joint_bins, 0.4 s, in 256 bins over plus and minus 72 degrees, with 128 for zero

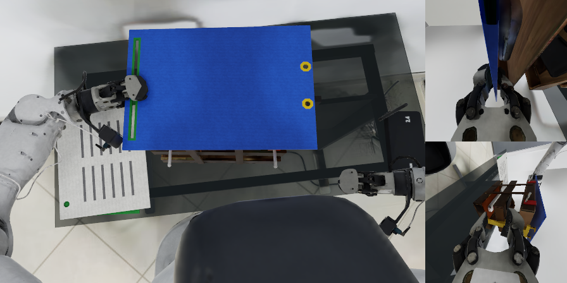R joints 97 -19 -144 -107 -112 41 -53, 213 -302 224, 12 91 -39, 18 37 91, 39. L joints 21 -39 -5 -66 97 26 67, 483 158 319, 14 -99 2, 0 -2 -100, 4. Camera 185 28 1056, 20 -2 -98, -11 -99 0

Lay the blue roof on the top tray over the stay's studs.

128 128 128 128 128 128 128 85 128 131 128 125 128 128 128 0
